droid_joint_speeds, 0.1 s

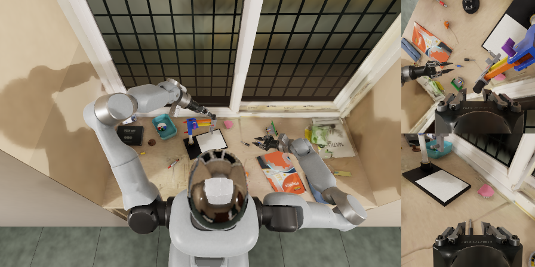R joints -57 28 4 91 29 -11 -43, 501 -274 104, 49 62 -62, 83 -54 11, 30. L joints 114 70 -52 -90 35 -27 -29, 537 -2 323, 11 -63 -77, 60 66 -46, 32. Camera -151 26 1309, 50 2 -86, 0 -100 -2

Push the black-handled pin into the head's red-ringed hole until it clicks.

[0.12, 0.27, -0.11, -0.46, 0.03, 0.20, -0.21, 0.70, 0.00, 0.00, 0.00, 0.00, 0.00, 0.00, 0.00, 0.68]
